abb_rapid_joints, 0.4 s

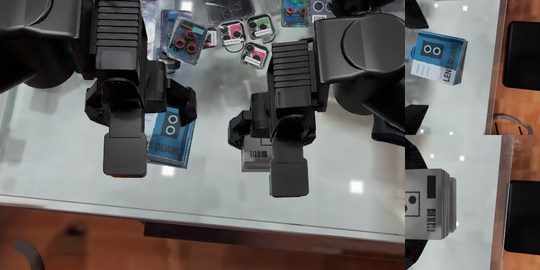R joints -67 -29 83 -85 30 -38 80, 400 -66 27, 0 0 -100, -9 100 0, 84. L joints -73 46 -82 -104 -18 -27 -86, 393 129 106, 0 0 -100, -10 100 0, 103. Camera 167 23 792, 30 3 -95, 9 -100 0
T_ROB_R: MoveAbsJ [-67.5,-28.5,83.0,-85.2,30.4,-38.3,79.8], vmax, fine, tool0;
T_ROB_R: g_MoveTo 84.2;
T_ROB_L: MoveAbsJ [-73.2,45.6,-81.9,-103.8,-18.2,-26.6,-86.3], vmax, fine, tool0;
T_ROB_L: g_MoveTo 103.0;

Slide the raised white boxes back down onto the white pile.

T_ROB_R: MoveAbsJ [-67.0,-28.2,83.2,-84.7,30.7,-38.4,79.3], vmax, fine, tool0;
T_ROB_R: g_MoveTo 102.7;
T_ROB_L: g_MoveTo 102.7;
